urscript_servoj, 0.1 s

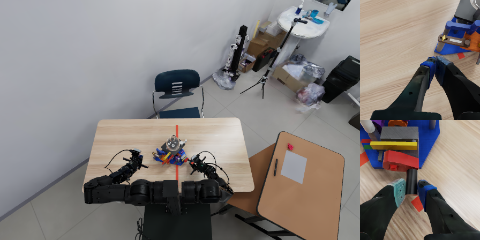R joints 7 32 -38 61 16 24 8, 294 -99 34, 55 61 -57, 74 -67 -1, 13. L joints 10 -94 35 120 -77 13 -4, 270 220 208, 72 -27 -64, -35 -94 0, 0. Camera -172 -30 1359, 53 0 -85, -1 -100 -1
servoj([0.1288, 0.5565, -0.6681, 1.0733, 0.2843, 0.4208, 0.1426]) # right
rq_move(219) # right
servoj([0.1711, -1.6426, 0.6121, 2.1016, -1.3509, 0.2308, -0.0630]) # left
rq_move(255) # left

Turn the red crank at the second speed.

servoj([0.1173, 0.5295, -0.6831, 1.0396, 0.2627, 0.3882, 0.1776]) # right
rq_move(228) # right
